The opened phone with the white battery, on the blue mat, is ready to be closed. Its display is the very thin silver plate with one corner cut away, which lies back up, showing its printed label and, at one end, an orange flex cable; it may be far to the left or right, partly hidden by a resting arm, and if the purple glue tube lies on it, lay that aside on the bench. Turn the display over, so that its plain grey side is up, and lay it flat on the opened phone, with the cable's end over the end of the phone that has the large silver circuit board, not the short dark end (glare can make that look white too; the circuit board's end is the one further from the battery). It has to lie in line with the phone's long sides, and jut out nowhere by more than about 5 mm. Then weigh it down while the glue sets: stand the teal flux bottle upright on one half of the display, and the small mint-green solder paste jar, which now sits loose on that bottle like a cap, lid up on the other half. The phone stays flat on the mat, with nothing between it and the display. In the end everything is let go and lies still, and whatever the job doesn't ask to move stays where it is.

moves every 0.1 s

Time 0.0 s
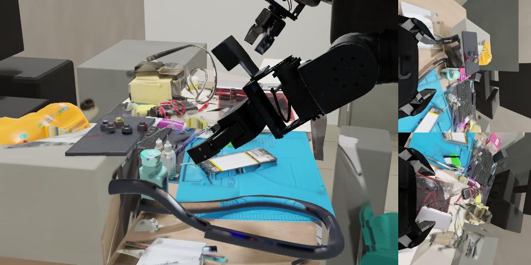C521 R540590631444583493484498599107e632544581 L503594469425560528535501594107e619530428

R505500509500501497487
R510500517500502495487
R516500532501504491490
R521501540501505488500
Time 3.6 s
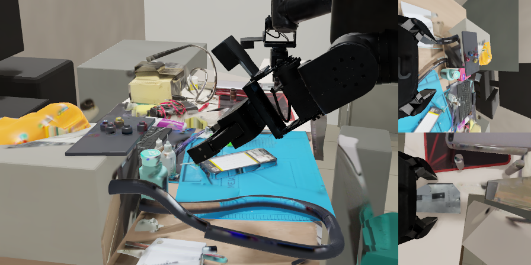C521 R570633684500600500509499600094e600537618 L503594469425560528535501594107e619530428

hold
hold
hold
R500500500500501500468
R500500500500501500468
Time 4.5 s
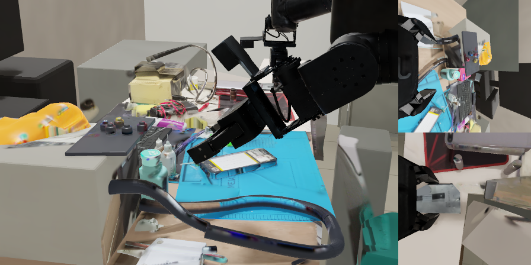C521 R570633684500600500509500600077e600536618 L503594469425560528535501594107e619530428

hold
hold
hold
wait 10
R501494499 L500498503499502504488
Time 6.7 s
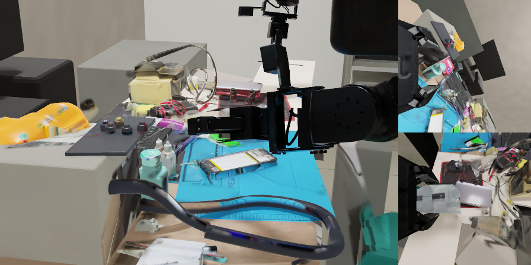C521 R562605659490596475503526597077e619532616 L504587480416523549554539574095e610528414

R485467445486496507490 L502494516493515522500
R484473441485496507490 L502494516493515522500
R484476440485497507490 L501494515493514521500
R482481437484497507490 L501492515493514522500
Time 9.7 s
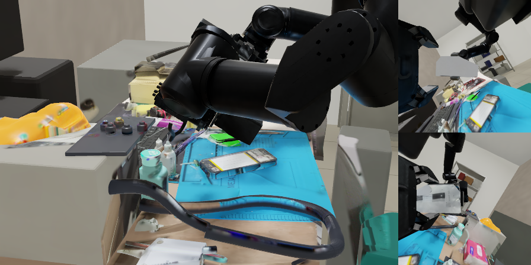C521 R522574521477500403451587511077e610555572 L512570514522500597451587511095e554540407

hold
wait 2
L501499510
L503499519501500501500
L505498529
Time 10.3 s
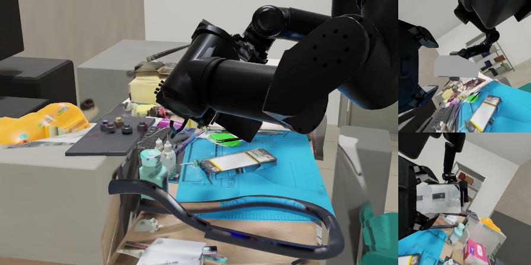C521 R522574521478500403451587511077e610555572 L513570519522500597451586511095e553541409

L506498533
L505497528
L504497520
L503499513
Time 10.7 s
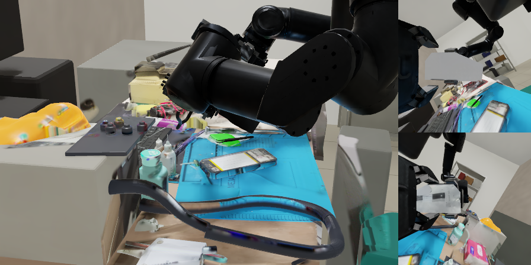C521 R522574521478500403451587511077e610555572 L515569528522500597451586511095e553545415

L502499509
L501499505
L500500502
hold
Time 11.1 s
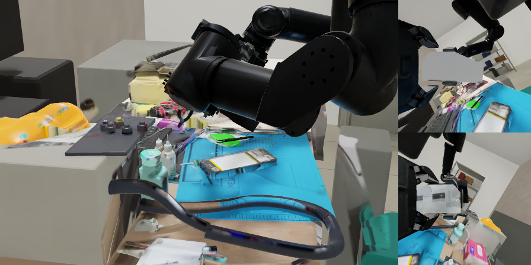C521 R522574521478500403451587511077e610555572 L515569530523500597451586512095e553546416

hold
hold
L500499501500499501466
L500499501500499501466
L500500500500500500475
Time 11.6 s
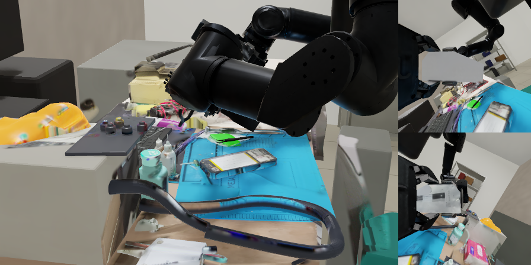C521 R522574521478500403451587511077e610555572 L515569531522500598450586511076e553546416

L499500500500500500486
L499500500500500500486
L500499500500500500486
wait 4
R500500500500500500518
R500500500500500500518
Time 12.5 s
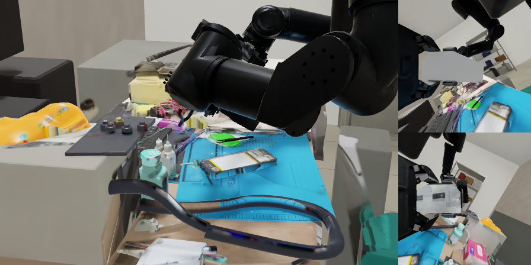C521 R522574521478500403451587511085e610555572 L515569531522500598450586511076e553546416

R500500500500500500514
hold
hold
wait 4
R502500510
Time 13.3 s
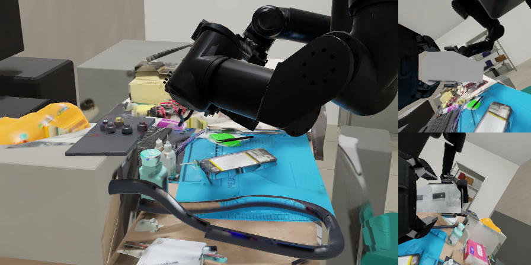C521 R522574522478499402451587511094e610555573 L515569531522500598450586511076e553546416

R504500520
R507501536 L499501497497498499490
R510501545e509491535 L498501494494496497490
R512503557e510488542 L498502490490493495490
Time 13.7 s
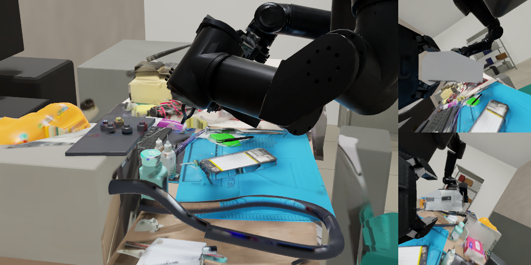C521 R526573536478498402450586509094e612553582 L514570529518506598452588503076e554545414

R514505566 L497503487486491494490
R513503563 L498509488483490493490
R512503557 L498514490480488492490
R510503547 L500518493479487491490
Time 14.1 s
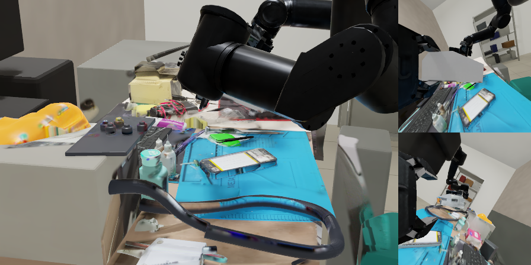C521 R531574559478499402451586510094e615548595 L513575525503532595464589471076e559544411

R509502539 L501520496480487491490
R507501528 L501521498480487491490
R505501522e502489519 L501521498480487491490
R502501511e502490516 L502521499480487491490
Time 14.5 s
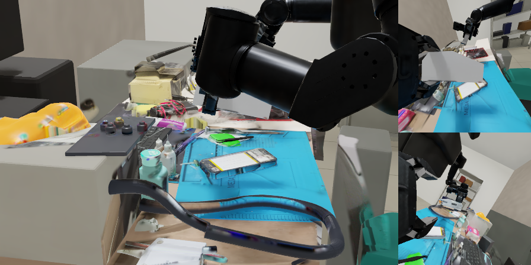C521 R533574569478499403450586510094e616544602 L512583523492558581481579442076e563546413

R502503505 L502521500480487491490
R502502500 L502520501481488491490
L502519501481488491490
L501520501480487490490
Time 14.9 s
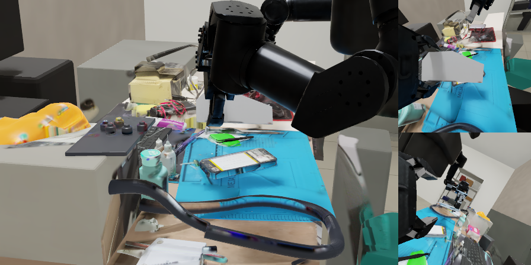C521 R533574570478500403451586511094e617543604 L512594521488584553507554416076e566551424

Re501495508 L501520501480487490490
Re501494509 L501520502480487491490
R501501501 L501520502481487492490
L501518502483488492490
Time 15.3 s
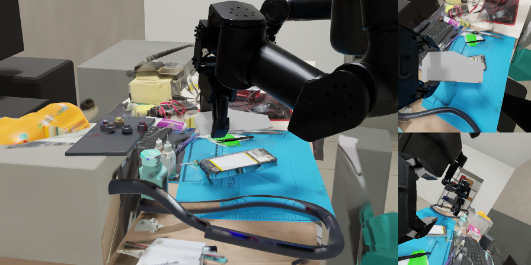C521 R533575570478500403451587511094e617541606 L512602519491596527527528408076e567556437

L501517501484490492490e484505523
L500514502487492494490e479502515
L499511501488494496490
L500508501491495497490
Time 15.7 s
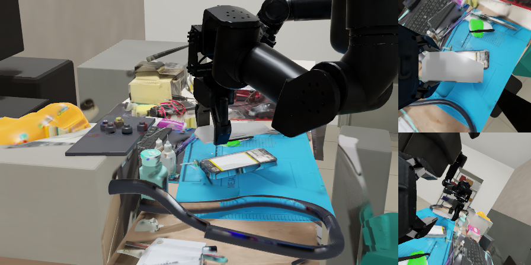C521 R533574570478500403451587511094e617541606 L512608519498600504541504409076e561557445

Re500495507 L500507502494496497490e485499505
Re500495507 L500504501497498498490e486498498
R502502501
hold
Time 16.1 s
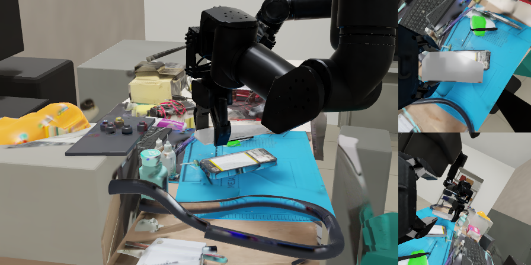C521 R533574570478500403451587511094e617540607 L512610519500600500544500410076e557557446

hold
hold
hold
hold
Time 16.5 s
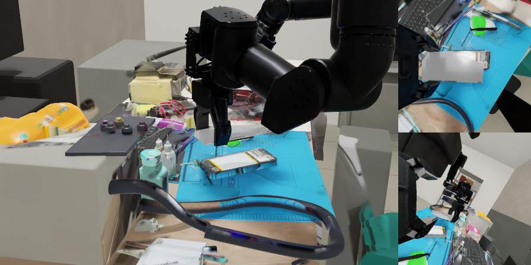C521 R533574570478500403451587511094e617540607 L512610519500600500544500410076e557557446

hold
L503507505
L506513510
L510521519
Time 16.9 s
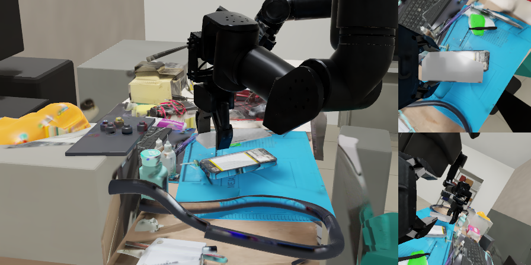C521 R533574570478500403451587511094e617540607 L513614522500600499544500410076e557557448

L512527523e490500511
L511528519e486499507
L505527512
L503522507
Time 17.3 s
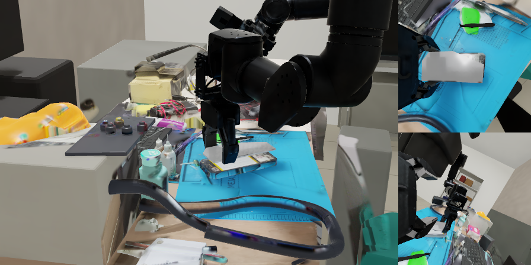C521 R533574570478500403451587511094e617540607 L517625528500600500544500410076e554557452

L502516504
L500510501e489498498
L500507501e487497496
L497503500
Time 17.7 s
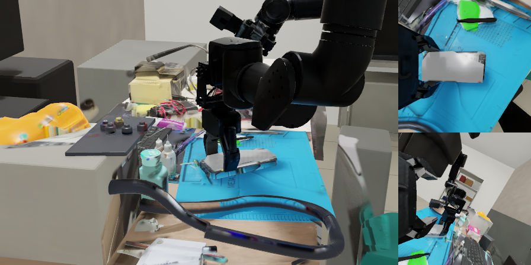C521 R533574570478500403451587511094e617540607 L517629529500600499544499410076e552557452

hold
hold
hold
hold
L500500500500500500517
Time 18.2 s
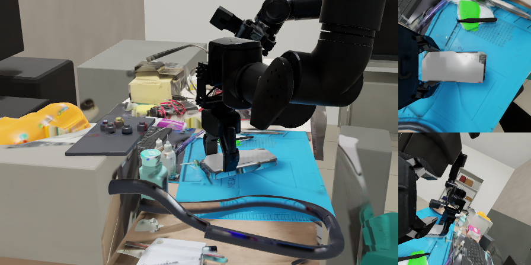C521 R533574570478500403451587511094e617540607 L517629529500600499544499410077e551557452

L500500500500500500517
L500500500500500500514
hold
hold
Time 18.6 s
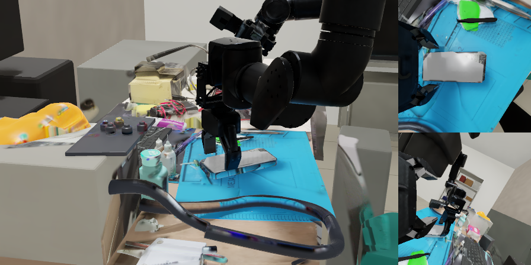C521 R533574570478500403451587511094e617540607 L517629529500600499544500410092e551557452

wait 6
L500491500
L500481499
L498476496502494500500
L497477492503487499500e501499485
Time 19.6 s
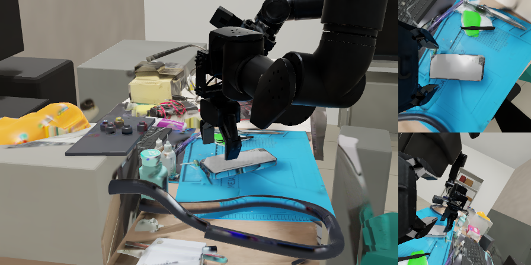C521 R533574570478500403451587511094e617540607 L516621528501600501549501413092e552557450

L497481488505478497500e507500485
L496484488507472497500
L498487486507468497500
L498488484507467497500
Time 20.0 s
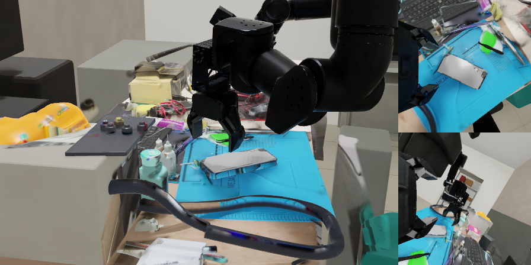C521 R533574570478500403451587511094e617540607 L514615522501599510580505440092e559557446

L498487485508468496500e519501493
L496487484508467496500e515500494
L494487484507468497500
L495488485508468497500
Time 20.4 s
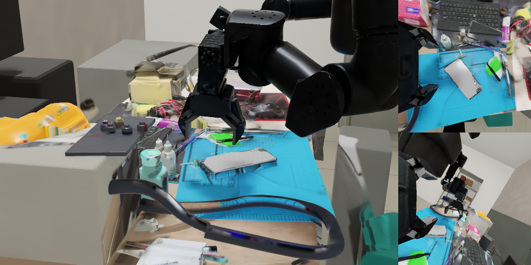C521 R533574570478500403451587511094e617540607 L511610516498598522599505484092e566558445

L495489485508468497500
L494489484507467496500e509500502
L493489484508467499500e509500502
L489487485507469504500
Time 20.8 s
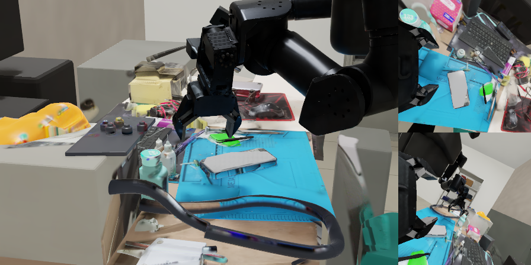C521 R533574570478500403451587511094e617540607 L508605509487595529595503532092e573557448

L493488485507469506500
L493489485507469508500
L494490484507469508500
L494491482507468508500
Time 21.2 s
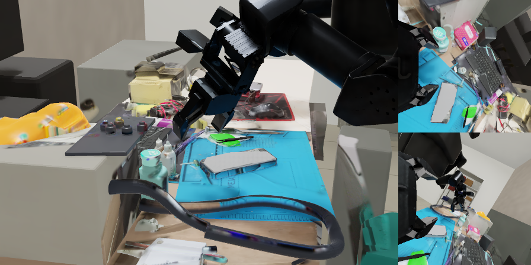C521 R533574570478500403451587511094e617540607 L503601503462589527571509570092e587555455

L492489482507468508500
L490487480507467509500
L488485477507463511500e523491487
L487482472507458512500e524490480
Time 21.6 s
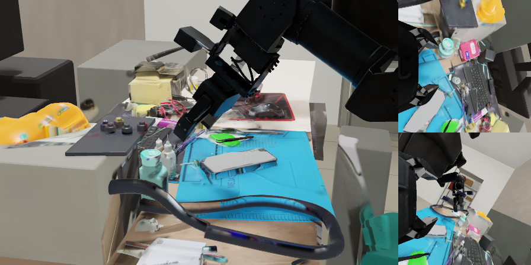C521 R533574570478500403451587511094e617540607 L500599500447582520546508589092e593553453

L487481469508455513500e526488484
L488481465508453512500e525488486
L493486465508457508500e521490490
L497493470507464505500e515493494
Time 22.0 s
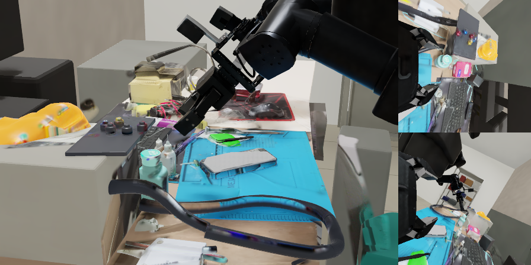C521 R533574570478500403451587511094e617540607 L494592493431573501504503600092e599551449

L500499483503481503500
L500500494502491502500
L500500498501495501500
Le497501495
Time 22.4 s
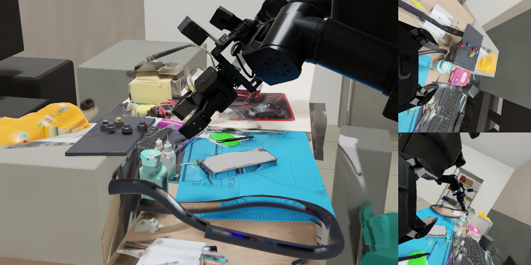C521 R533574570478500403451587511094e617540607 L494592489430571489484499599092e601550450

Le496501493
hold
hold
hold
hold
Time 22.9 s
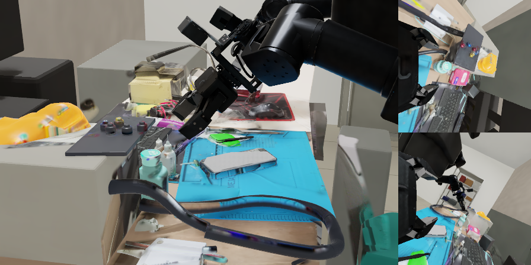C521 R533574570478500403451587511094e617540607 L494592489430571489484500599092e600550448

L493507498500500500471
L486514497500500500471
L478521495500500500478e475510488
L475524495500500500494e469511484
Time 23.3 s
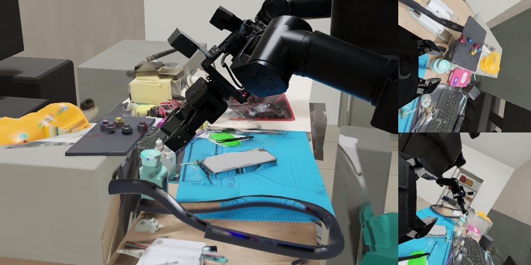C521 R533574570478500403451587511094e617540607 L488598488431571490484499599064e595552446

L477519493
L484513496
L490509498e482503486
L493506498e482502481
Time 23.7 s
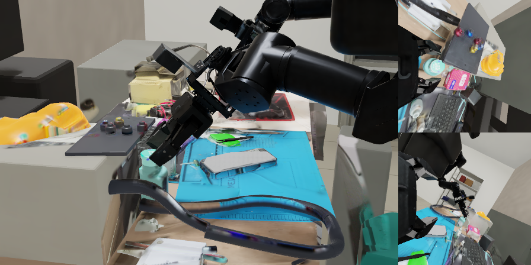C521 R533574570478500403451587511094e617540607 L483604487430571489484499599063e587554443

L495503499
L498501500
hold
hold
hold
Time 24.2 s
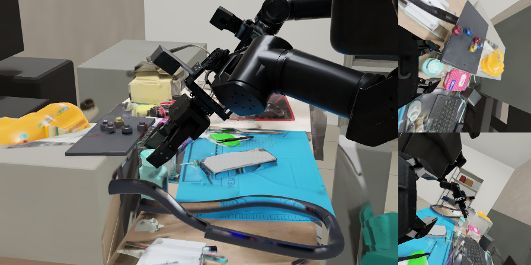C521 R533574570478500403451587511094e617540607 L482604486430571489484500599063e585554440

L500500500500500500463
L500500500500500500463
L500500500500500500475
L500500500500500500491
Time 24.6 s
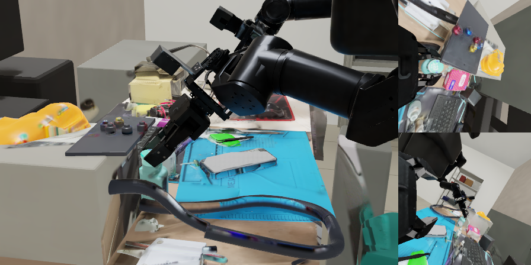C521 R533574570478500403451587511094e617540607 L482604486430571489484500599037e585554440

L500500500500500500490
L500500500500500500490
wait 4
L503493501
L506487502
L512487510500506500490e496496480
L518491516500513500490e493494470
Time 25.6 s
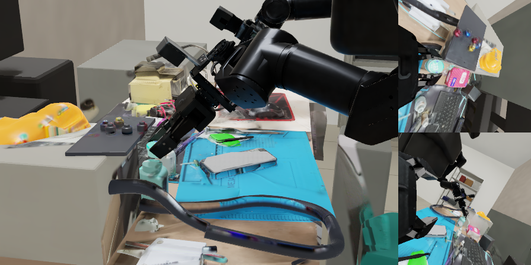C521 R533574570478500403451587511094e617540607 L485600489430571493490499599037e584553436

L524496523499520501490
L531501531500524500490
L536505534500527499490
L536505534500527500490
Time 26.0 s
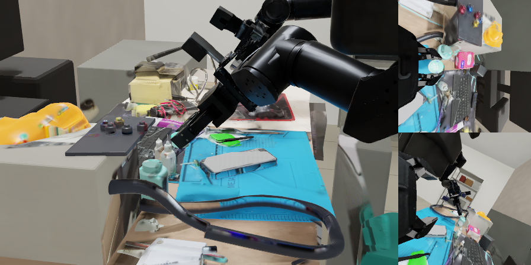C521 R533574570478500403451587511094e617540607 L497601501431571517524499597037e581550424

L537506533499528500490
L537506534499528500490
L535507533500527500490
L535509534500527500490
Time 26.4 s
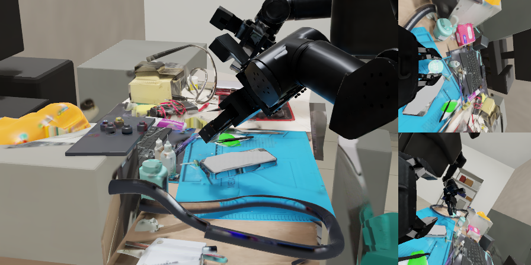C521 R533574570478500403451587511094e617540607 L511603513442571540555499583037e576547417

L535511533500528501490
L535511533500528501490
L535512531499527500490
L534512532499527500490
